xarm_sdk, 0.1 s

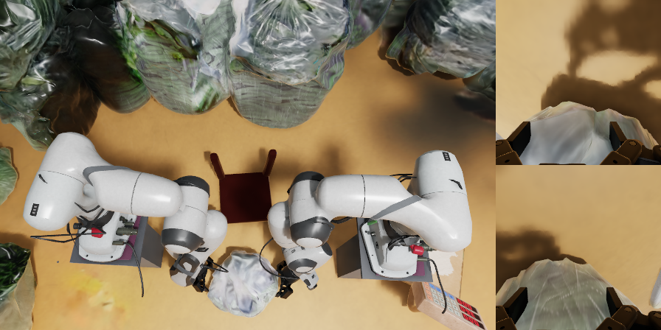R -163 -128 85, -36 49 -79, -93 -9 37, 88. L -155 155 69, -35 -40 -85, 93 -20 -29, 88. Camera -290 -3 1648, 41 1 -91, 5 -100 1
right.set_servo_cartesian([-162.5, -127.6, 85.2, 155.0, 29.1, -97.2])
right.set_gripper_position(844)
left.set_servo_cartesian([-155.3, 155.1, 69.5, -160.8, 26.5, 86.5])
left.set_gripper_position(846)

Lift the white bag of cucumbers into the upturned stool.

right.set_servo_cartesian([-161.9, -105.9, 79.2, 155.5, 30.4, -97.5])
right.set_gripper_position(847)
left.set_servo_cartesian([-157.3, 130.3, 66.3, -160.8, 27.7, 86.5])
